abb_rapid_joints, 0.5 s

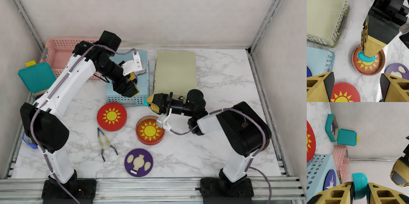R joints 29 101 33 66 -50 -91, 296 0 185, 21 98 -1, 1 1 100, 16. L joints -25 105 108 -74 33 44, 318 47 257, 0 -62 -78, -97 -18 15, 52. Camera -170 -2 969, 51 -2 -86, -1 -100 1
T_ROB_R: MoveAbsJ [29.2,100.9,33.5,66.2,-50.4,-90.8], vmax, fine, tool0;
T_ROB_R: g_MoveTo 15.8;
T_ROB_L: MoveAbsJ [-24.8,105.0,107.8,-73.6,33.4,44.5], vmax, fine, tool0;
T_ROB_L: g_MoveTo 52.4;

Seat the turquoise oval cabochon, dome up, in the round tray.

T_ROB_R: MoveAbsJ [29.2,100.5,33.5,65.7,-50.4,-90.8], vmax, fine, tool0;
T_ROB_R: g_MoveTo 0.0;
T_ROB_L: MoveAbsJ [-28.7,115.0,122.3,-87.5,28.4,58.5], vmax, fine, tool0;
T_ROB_L: g_MoveTo 51.8;
